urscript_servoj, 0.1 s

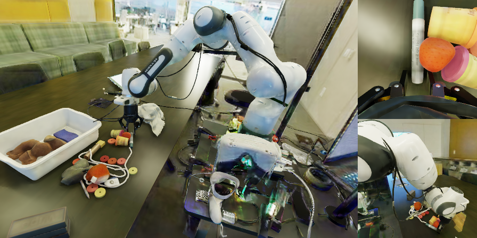R joints -39 59 31 -101 -25 141 -118, 581 -48 19, -14 23 -96, 86 51 0, 33. Camera 181 650 622, 17 -84 -52, -95 -28 14
servoj([-0.6757, 1.0221, 0.5377, -1.7712, -0.4304, 2.4601, -2.0565])
rq_move(158)

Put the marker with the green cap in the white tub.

servoj([-0.6645, 1.0337, 0.5267, -1.7625, -0.4398, 2.4740, -2.0499])
rq_move(157)
